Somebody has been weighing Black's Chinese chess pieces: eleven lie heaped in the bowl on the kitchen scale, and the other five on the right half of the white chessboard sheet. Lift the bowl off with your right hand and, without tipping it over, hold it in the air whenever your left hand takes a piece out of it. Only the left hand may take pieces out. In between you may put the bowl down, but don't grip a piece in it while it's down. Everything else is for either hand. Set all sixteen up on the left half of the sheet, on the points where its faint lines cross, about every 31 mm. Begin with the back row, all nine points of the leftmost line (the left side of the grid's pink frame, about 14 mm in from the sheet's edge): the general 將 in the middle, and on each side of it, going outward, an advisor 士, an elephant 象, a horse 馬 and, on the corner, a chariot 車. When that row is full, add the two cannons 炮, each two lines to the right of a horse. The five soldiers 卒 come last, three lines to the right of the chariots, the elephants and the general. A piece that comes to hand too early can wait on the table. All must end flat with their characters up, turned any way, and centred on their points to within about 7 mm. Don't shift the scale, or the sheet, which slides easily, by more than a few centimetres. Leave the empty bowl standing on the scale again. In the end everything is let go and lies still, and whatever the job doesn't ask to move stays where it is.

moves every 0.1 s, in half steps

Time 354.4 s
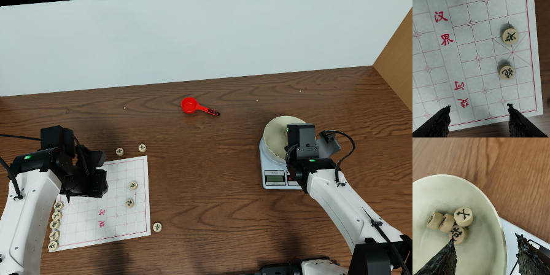C560 R572672337545570555552530420045 L418667307502599517600499494037

R511548489486496501500
R513548487488496503500
R513546487488496503500
R512544485488496503500
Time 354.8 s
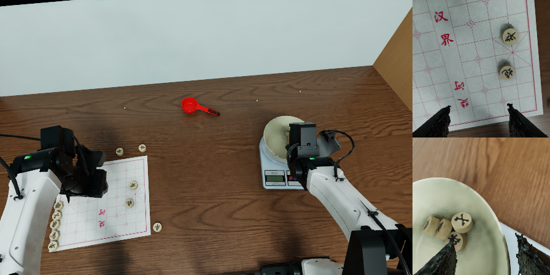C560 R573675339545571555552529420045 L418667307502599517600499494037

R508542483488496501500
R510542483488496501500
R512542485488496501500
R510542483488496503500
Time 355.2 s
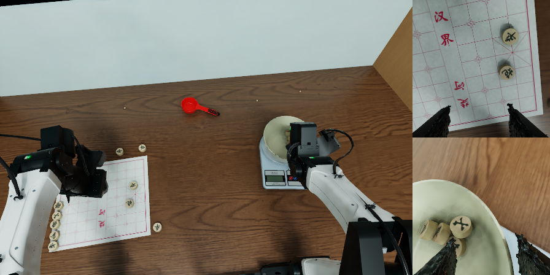C560 R574676340545570555552529420045 L418667307502599517600499494037

R506538479488496503500
R504534478490496503500
R504532478490496503500
R504532476490496503500
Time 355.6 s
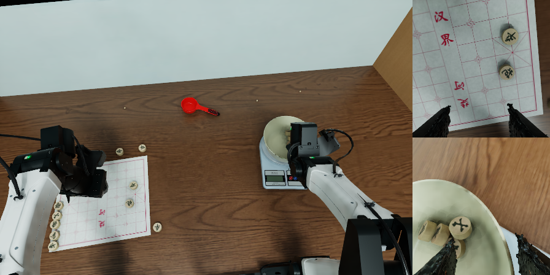C560 R575678340545571555553529420045 L418667307502599517600499494037

R504532476488496503500
R502524482492498501500
R499512492
R499508494
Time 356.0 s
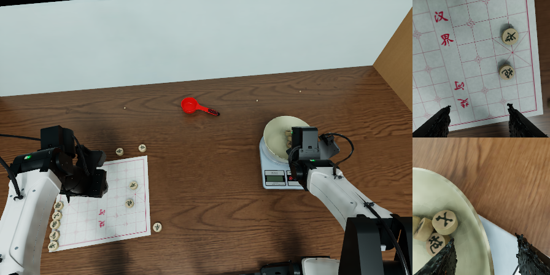C560 R575681337543573552553526419045 L418667307502599517600499494037

R500504498
hold
hold
hold
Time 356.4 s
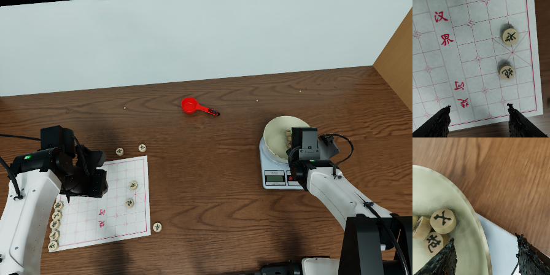C560 R575681337543574552553526419045 L418667307502599517600499494037

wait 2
R500498500500500500495
R500498500500500500495
R500498500500500500495
R500498500500500500495
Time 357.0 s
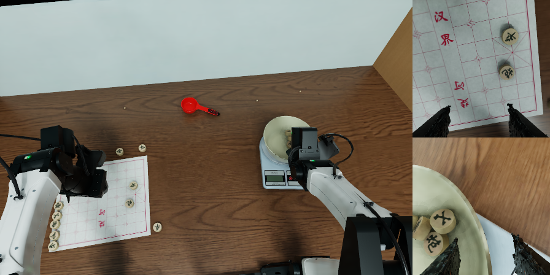C560 R575681337543574552553526419039 L418667307502599517600499494037

R500498500500500500495
R500498500500500500495
R500498500500500500495
R500498500500500500495
